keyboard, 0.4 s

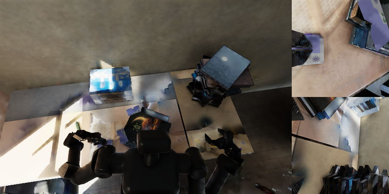R 490 1232 359, -29 59 75, 94 2 35, 103. L -321 1478 325, 57 82 -9, -15 0 -99, 4. Camera 1538, 1 89 46, 100 -1 0

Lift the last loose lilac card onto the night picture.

L> d24 f1 s4
